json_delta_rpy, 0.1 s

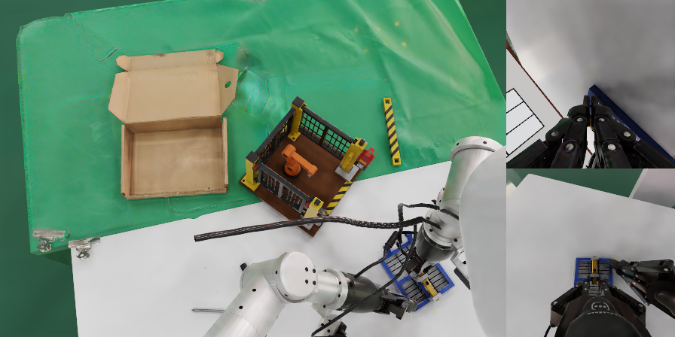R 194 -188 30, -23 -10 -97, -36 93 -1, 23. L 128 -153 25, -21 -78 -59, 60 37 -71, 2. Camera 148 184 988, 33 -5 -94, -15 -99 0

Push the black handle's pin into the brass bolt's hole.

{"right": {"position": {"x": 2.3, "y": 0.5, "z": 6.9}, "grip": 0.25}, "left": {"position": {"x": 1.1, "y": 3.5, "z": 8.5}, "rotation": {"roll": 0.1, "pitch": 1.1, "yaw": 0.8}, "grip": 0.14}}
